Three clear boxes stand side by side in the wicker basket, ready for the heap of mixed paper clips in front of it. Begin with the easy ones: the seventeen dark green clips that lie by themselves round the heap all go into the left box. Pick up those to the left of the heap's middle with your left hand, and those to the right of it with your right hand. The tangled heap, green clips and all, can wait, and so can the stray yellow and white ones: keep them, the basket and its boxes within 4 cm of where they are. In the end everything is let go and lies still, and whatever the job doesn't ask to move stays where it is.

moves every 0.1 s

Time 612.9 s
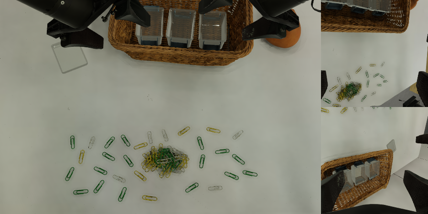C565 R525630349435575507424434502099 L484629343563577510578437495100

R498507490497504497485 L493509494499499504485
R497513481493507494485 L486517488497498508485
R495518472491511491477 L480525482496497512477
R494517469491512490484 L478525480497496514484
R494516469491513489476 L477524480498496515476
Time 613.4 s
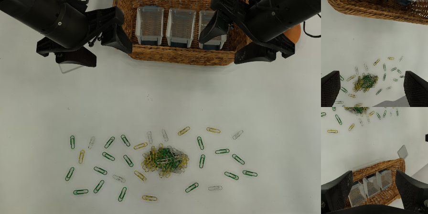C565 R523637338444583503419444518067 L477638337552585506586448500067

R494516469492514489483 L477524481498495515483
R494517469492515489477 L477524481498495514476
R494517469493515489484 L477524481498495514484
R495517470493516489477 L477524481498496515477
R495517470494516489483 L476524481499496515484
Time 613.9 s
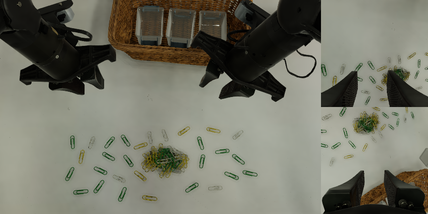C565 R521646324460591501417463541029 L467650328532595502594468508028

R495517470495516489492 L476525481499495515492
R495518469495516489500 L476525481499495514500
R495517469495516489500 L477525482499495514500
R495517469496517489500 L477525483500496514500
R494517470497517488500 L480524485500496514500
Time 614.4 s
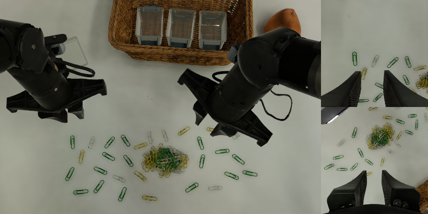C565 R519654310477597499423482561024 L457661319511599500598489514024

R494519470497517488500 L483524487500496513500
R495521470497517488500 L488523491500497509500
R496523470497516488500 L492522494500498506500
R498517479498512492500 L496515498
R498516483499510493500 L499511499
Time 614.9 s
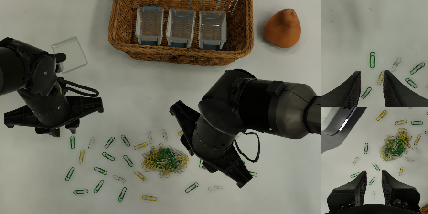C565 R517661299491600499435495576024 L453668316501600499598499517024

R498516486499508494500 L500509500
R498517486499508494500 L500509499
R499514488499506495500 L500508499
R500513492500504496500 L500507499
R500512496 L500506499
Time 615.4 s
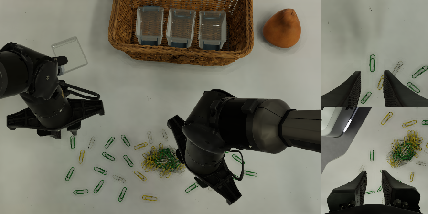C565 R516667294499600498442501582024 L453671316501600499598500517024

R500512498 L500505499
R500511498 L500504500
R500510498 L500504500
R501510498 L500504499
R501509498 L500504499
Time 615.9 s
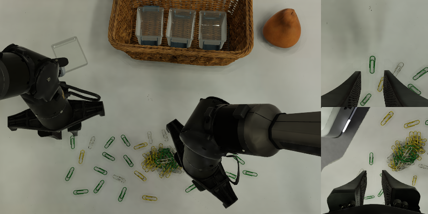C565 R515670294499600499443500582024 L453672316501600499598499517024

R501507498 L500503499
R501504498 L500503499
R501502499 L500502499
R501502499 L500502499
R501502499
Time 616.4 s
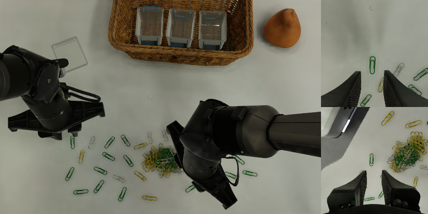C565 R515671294499600499443500582024 L453673316500600500598500517024

R501501499
hold
hold
hold
R497510495
R495519491
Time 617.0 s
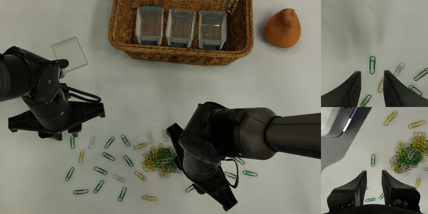C565 R515673293500600499442501582024 L453673316500600500598500517024

R495524492 L500510499
R496524495 L500519498500501500500
R497517499 L500523498
R498512500 L500521500
R499507501 L500515501
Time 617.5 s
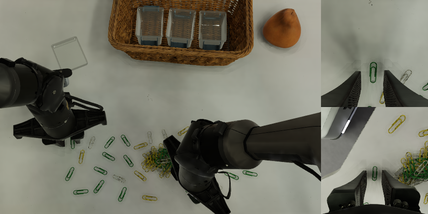C565 R514681291499600499442501582024 L453680315500600499599500517024

R499505501 L501511502
R500502500 L500507501
R501502500 L500505501
R501502500499500500476 L500503501500500500476
R501501500499500500476 L500501501500500500476
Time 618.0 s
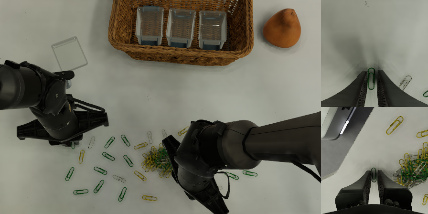C565 R513682291498600500442499582009 L453682315501600500599499516009

R502500499499500499490 L498501499499500500490
R502499499499501499495 L498500499499500501495
R502491500499501499495 L498492499499500501495
R502483501499501499495 L499484500499500500495
R501476504 L501477503
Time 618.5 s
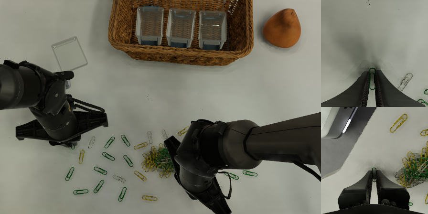C565 R515680291501600498442502581006 L453681315500600499599500516006

R497470508 L503471508
R494476508 L504477509
R495484506 L503485506
R496490504 L502491504
R496491504 L502493504
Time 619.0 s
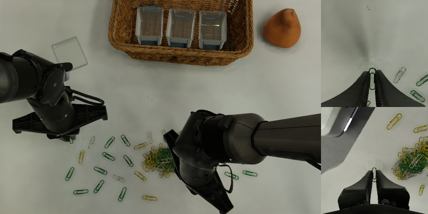C565 R515676292501600498442502581006 L453676316500600499599501516006

R495491504 L502493504
R496493503 L502493504
R497496502 L502494503
R499498501 L501496502
L500498501
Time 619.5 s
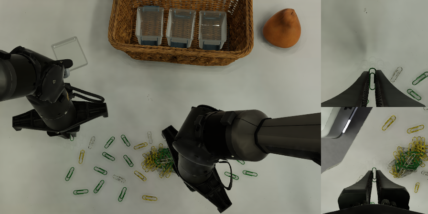C565 R514674293500600499442501582006 L454675317500600500599500516007

hold
hold
hold
L506494509502501500495
L512488518505502500495
L517483528507502500495
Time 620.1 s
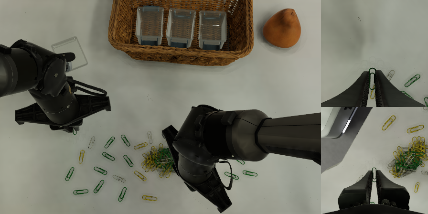C565 R514674293500600499442501582006 L455673319501600502599499516007

L520481531508503501495
L519483530507503502495
L519485529506503502495
L519488529506503502495
L518489528506503502495
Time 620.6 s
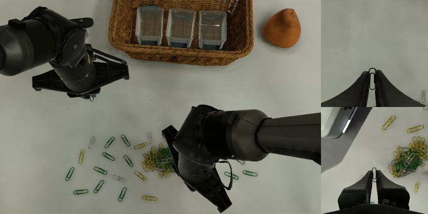C565 R514674293500600499442501582006 L464664333502599514599496511007

L518490529506503502495
L518490530506503503495
L520491532507503503495
L521492533507503503495
L521494531507502502495
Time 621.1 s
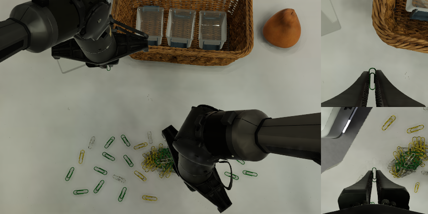C565 R514674293500600499442501582007 L473657348502597525600497507007

L521495532507502502495
L521496534507503503495
L521497533506503503495
L521498532506503503495
L521499532507503503495
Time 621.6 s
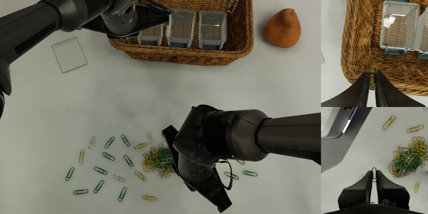C565 R514674293500600499442501582007 L482653362502594534600497503007

L521502533505503503495
L522504534503503503495
L518514532501503503495
L515522528500504503495
L509534522499503502495
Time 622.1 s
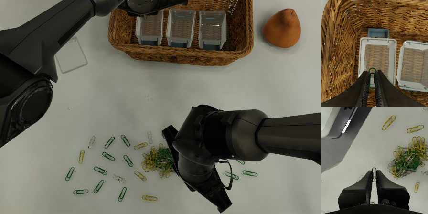C565 R514674293500600499442501582007 L490655375501592539600499500007

L503541518
L500542516
L499540517
R501494511502496500495 L500533516
R501488523504492501495 L501527513
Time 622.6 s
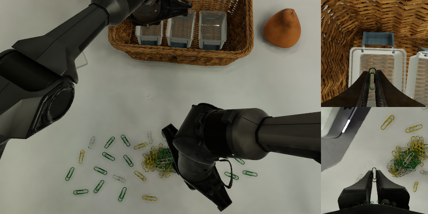C565 R513673294499600499441500581007 L490671381500593536600501499007

R502483533505489501495 L502515509
R504481538507487500495 L502507505
R505481540507486499495 L501491499502500500514
R506482540508485499495 L501479493502500500511
R505482541508485498495 L501467488502500499507
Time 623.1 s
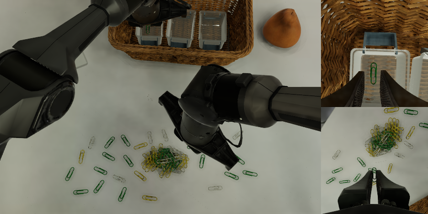C565 R514666308497600506430493572007 L490671381500593536600501498017

R505483540508485498495 L502460486
R504483541508486498495 L497462483500501500500
R505485541508486498495 L490468479
R504487542508486497495 L477482478496503502500
R504489542507486496495 L468494479495504503500
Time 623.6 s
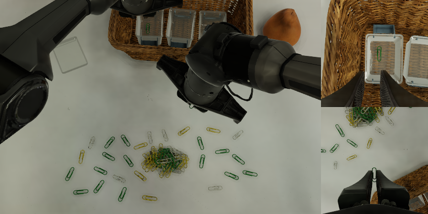C565 R515657327494598518418485555007 L486655373500594535600501496017

R503492542507486496495 L463502481495505502507
R502493542507486496495 L460505484496505501507
R499495542507486495495 L461505484496505501500
R497496542507486495495 L463505483496505501500
R493497542507486495495 L465506480497505501500
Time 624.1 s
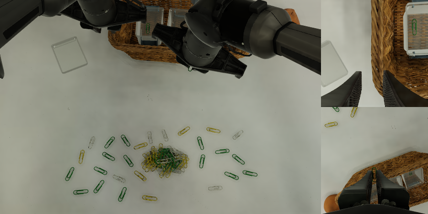C565 R514653343493597525410483540007 L471656366499596527599503490023

R490498541508486495495 L467507477497505501500
R486500540508486495495 L471508473497505500500
R483501539508486494495 L474508470496505500500
R480503537507487494495 L479508466496505500500
R477504536507487494495 L484508464496505501500
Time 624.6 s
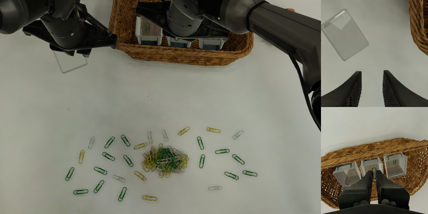C565 R507652361492594534403485520007 L458658352500598520598504483023

R475506534505487494495 L489508461496505501500
R474508532504487493495 L492509460496505500500
R476515529502487493495 L496509459496505500500
R477522527501488493495 L499509458496505500500
R483532522500491495495 L502509457496506500500
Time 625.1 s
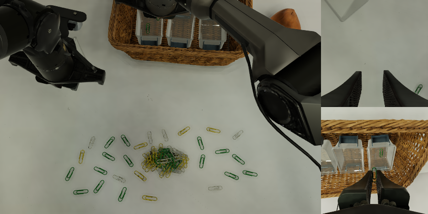C565 R497656375493592538400491504007 L454660334499599512597504477023

R489540517499495497495 L502509457496506500500
R494542514499498498495 L502509458496506500500
R496541515 L501509459496505500500
R498534514 L501509462497505500500
R498528512 L501508464497504500500
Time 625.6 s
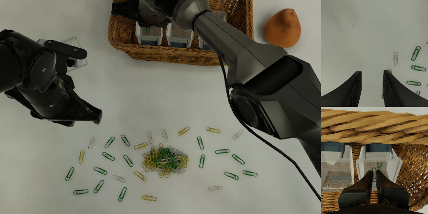C565 R495670380494593537400493501007 L453662319499600506595503470023

R499516506 L501508468497504499500
R499507501 L500508470497504499500
R500491495500499500514 L500509473497503499500
R501479490500499500511 L500509475498503500500
R501468486501499501507 L501509478498503500500
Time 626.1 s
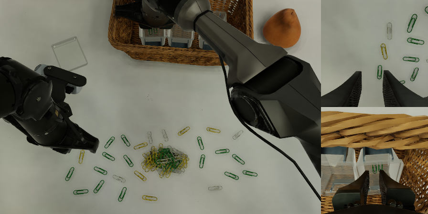C565 R497670380495594535400495501016 L453665306500600501594501465023

R499460484 L501509480498503500500
R498460481501499501500 L500510483
R498463478500498500500 L500511485
R503474471497497498500 L500512488
R508485463494496497500 L501513491
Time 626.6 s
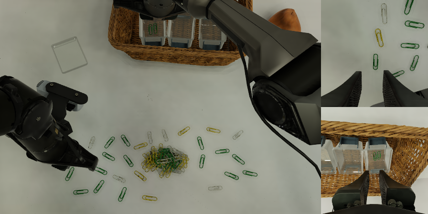C565 R498655373494593535400494499016 L453668301500600500593500463023

R511494459493495497507 L501513494
R512500457492494497507 L500514495
R511502458493494498500 L499515495
R510502459494494498500 L499515495
R509504459494494499500 L499512496
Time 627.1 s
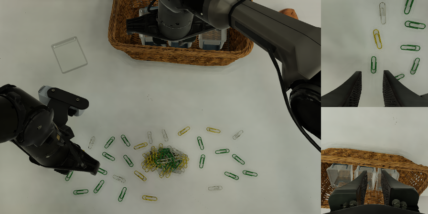C565 R506653354498597522400499494022 L453671300501600501593500463023

R509505459494493499500 L499509496
R509508459494493499500 L499508496
R510510459493493499500 L498507495
R510511461494494499500 L498507495
R510513461494494499500 L499505496
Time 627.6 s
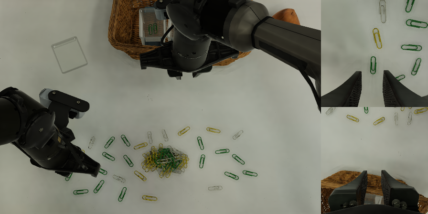C565 R512656338500599512401501487023 L453672299501600501593500463023

R510515460494494499500 L499503498
R510516461493494499500
R509517462493494499500
R509518464493494500500
R505513475496495500500
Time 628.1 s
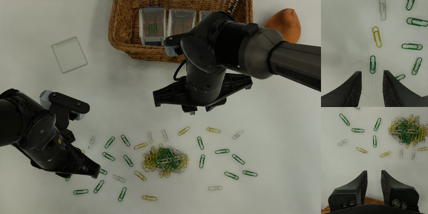C565 R518662323502600501402502480023 L453673299500600500593500463023

R504514479497496501500
R503515481497496501500
R503516481497496500500
R502513484497497500500
R500513490
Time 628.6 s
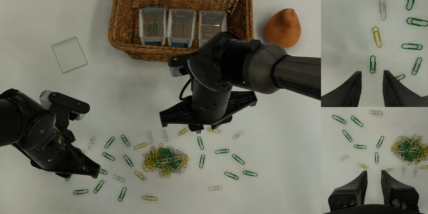C565 R520666317502600497403501476023 L453673299500600500593500463023

R499513493
R498513495
R499514495
R499515495
R500516494
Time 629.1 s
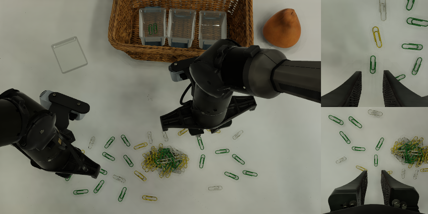C565 R520669316501600497403500476023 L453673299500600500593500463023

R500516494
R500513495
R499510495
R500508495
R500508495
R500508495
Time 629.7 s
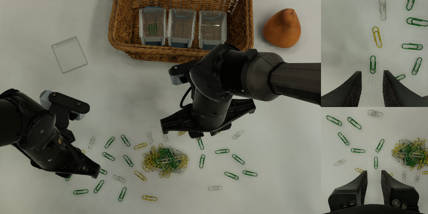C565 R520671315501600497403500475023 L453673299500600500593500463023

R500508496
R500506497
R500504498
hold
hold
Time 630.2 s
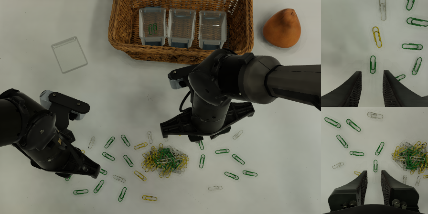C565 R520673314501600497403501475023 L453673299500600500593500463023

hold
hold
R499509500 L500510500
R498518500 L500519499499501500500
R499522500 L500523499
R499522500501500501500 L500522501
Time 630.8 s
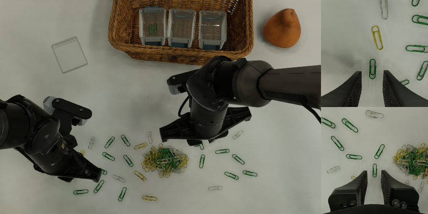C565 R520678314502600496403500474023 L453679298500600499593500463023

R499516501 L501516502
R499511502 L501511502
R499506502 L501507501
R500504501 L500505501
R500502501500501500478 L500502501500500500477
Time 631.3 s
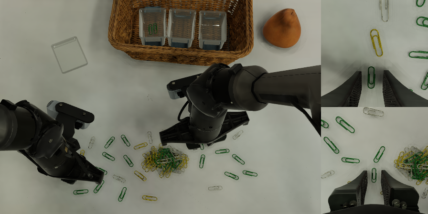C565 R519682314500600497403500474016 L453682299500600499593499463017

R500501501500501500478 L500501501500500500477
R502500500500501500491 L499500500500500500490
R502500500500501499495 L499499500500501500495
R502492501500501499495 L499491500500501500495
R502484502500500499495 L500484501500500500495
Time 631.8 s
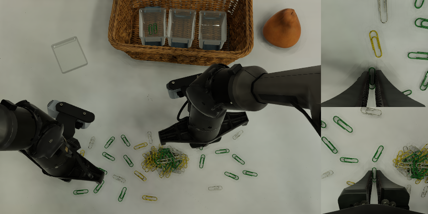C565 R519681314500600497403500475006 L453681299500600499593499463006

R500477505 L501477504
R498470509 L503473507
R496476510 L504479508
R498483508 L503486507
R499490505 L503492505
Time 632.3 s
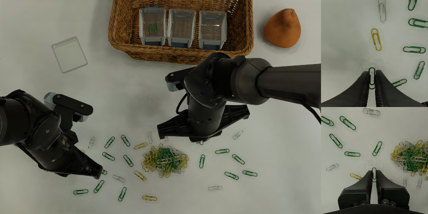C565 R519676315501600496403500476006 L453676299499600499593500463006

R499491504 L503494505
R499491505 L503494505
R499491505 L503494505
R499493505 L502495504
R499496503 L501497502
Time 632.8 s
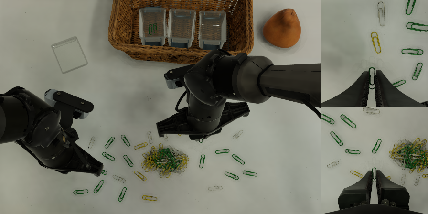C565 R518674315501600497403500475006 L454674300500600500593500462006

R500498502
hold
hold
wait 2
R497493509502501501495
R494486518504503501495
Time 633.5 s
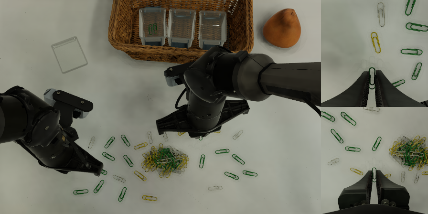C565 R518674316501600498403500475006 L454674300500600500593500463006

R490479527506504502495
R489475532507505502495
R489477530507505502495
R489478531507505502495
R489480531507506502495
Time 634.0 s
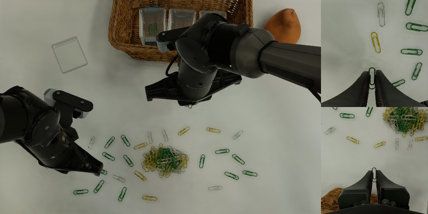C565 R512662330496599509402498480006 L454674300500600500593500463007

R490482530506506501495
R490487530506505501495
R490490531505505501495
R488492534506505501495
R487492537506506501495
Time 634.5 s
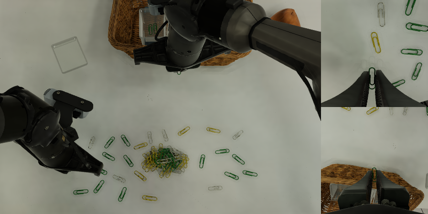C565 R507655344494598520401497485006 L454674300500600500593500463007

R488494535506505501495
R487497535506505502495
R487500537506505502495
R487501536505505502495
R488505535504505502495
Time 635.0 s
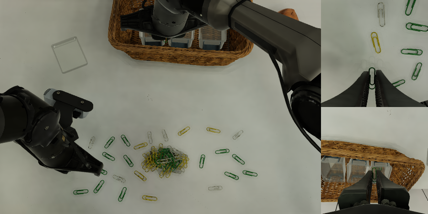C565 R501651360492595530401495491006 L454674300500600500593500463007

R487507535503505501495
R489520532501505501495
R491531529499504500495
R494534523498503500495
R495540518
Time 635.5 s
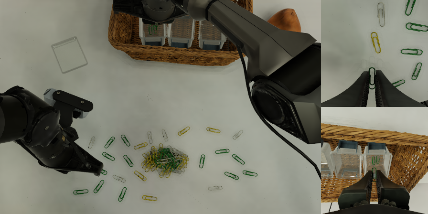C565 R497659373493594533400494496006 L454674300500600500593500463007

R495543514
R495538510
R495532508 L501495512502499500495
R494525508 L502490524503497500495
R494514505 L502486534505496500495
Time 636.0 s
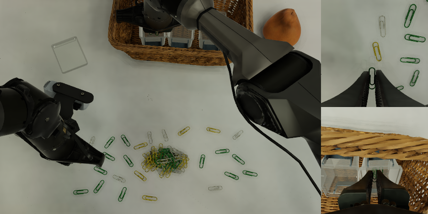C565 R497671377495595531400496497006 L455672305502600503594499465007

R495507502 L501485537505495501495
R496492496500500502514 L500486538505495502495
R497481491500500502511 L500488538504495502495
R499470487500500502507 L499489538504495502495
R499463485 L499490538504494502495
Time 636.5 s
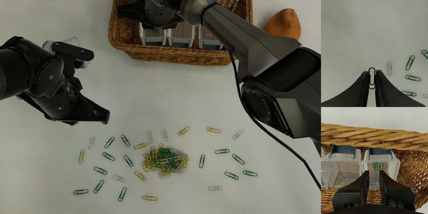C565 R498665376494595532400495497016 L457664323502599512596502471007

R503464480499501502500 L500491538504494501495
R506469476497501501500 L500491538504494501495
R515483472494502501507 L502492539504494501495
R523494469493503501507 L503492540504494501495
R528501469493504501500 L504493539504494501495
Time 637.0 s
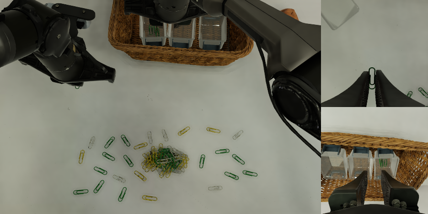C565 R504654366495596527400495498022 L459659339501598519598503479007

R529504471494505502500 L506494539504494501495
R528505472494506502500 L509494539504494500495
R526505471494505502500 L511495538504494500495
R521507468494505502500 L516496535504494500495
R518508465494505502500 L520497533504494501495
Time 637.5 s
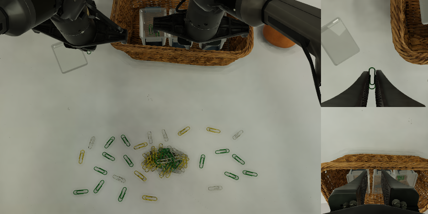C565 R517654353497598519400496504023 L464655356501596527599502487007

R511509461494505502500 L527499528505494500495
R506510459494505502500 L534500524505495500495
R502510459494506502500 L536501521505495500495
R497510456494505502500 L538502518503495500495
R495511455494505502500 L539503516502495500495
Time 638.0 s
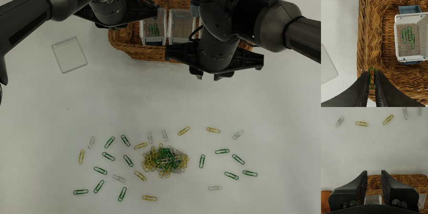C565 R522657337499599511401497511023 L478653367500594534600501495007

R494511455494505501500 L540504514502495500495
R494512458495505501500 L538510513501495500495
R494512459495505501500 L536515514500495500495
R495512462495505501500 L524528514499496500495
R495512464495505501500 L512537513
